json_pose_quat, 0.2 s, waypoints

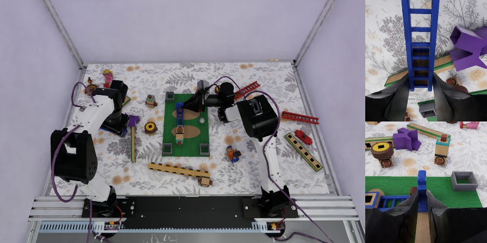R 433 17 70, 0 100 2, 100 0 2, 11. L 289 280 85, 7 27 -96, 94 -33 -2, 31. Camera -169 11 944, 51 1 -86, 1 -100 -1
{"right": {"position": [0.433, 0.017, 0.070], "rotation": [0.501, -0.491, -0.501, -0.507], "gripper": 0.011}, "left": {"position": [0.289, 0.280, 0.085], "rotation": [0.092, -0.809, -0.570, -0.111], "gripper": 0.031}}

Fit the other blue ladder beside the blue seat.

{"right": {"position": [0.432, 0.016, 0.067], "rotation": [0.504, -0.493, -0.502, -0.500], "gripper": 0.000}, "left": {"position": [0.291, 0.249, 0.109], "rotation": [0.073, -0.851, -0.507, -0.115], "gripper": 0.000}}
